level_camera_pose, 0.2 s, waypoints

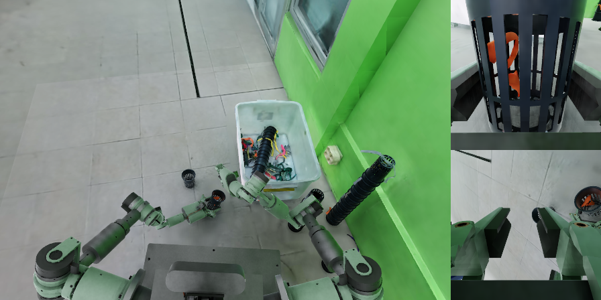R 3 1078 608, -27 69 67, 33 72 -61, 29. L -13 1438 619, 82 26 50, 52 -1 -85, 65. Camera 1482, 2 83 56, 100 -3 0
R501769402473569567533572439029 L497859405582526550552499415065

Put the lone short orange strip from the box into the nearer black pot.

R501769402473569567534572439030 L495863404582526550552500415063
